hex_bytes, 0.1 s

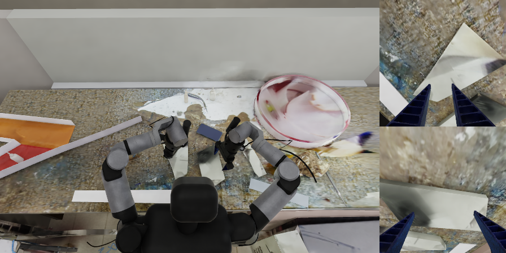R 172 1104 483, -21 97 -8, 36 0 -93, 103. L -91 1044 499, -15 98 10, 53 0 85, 38. Camera 1160, 0 84 55, 100 0 0

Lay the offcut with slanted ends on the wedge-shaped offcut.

8388057F28267FE86500076F82B83581F78C73CBDB
